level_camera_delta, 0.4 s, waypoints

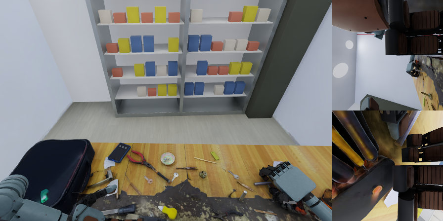R 452 688 373, 6 94 33, 10 32 -94, 8, tips -71 -81 100, -71 -105 108, -43 -100 95, -14 -81 61, 5 -92 52. L -130 507 193, 76 -61 22, 64 65 -40, 146, tips -82 47 121, -117 209 88, -92 222 82, -12 82 61, 8 92 53. Base. Camera 695, 0 61 79, 100 0 0

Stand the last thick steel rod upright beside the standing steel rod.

R502477501499502500497t500500500i500500500r500500500l500500500 L500499500501500500501t500500500i501499501m500500500l500500500
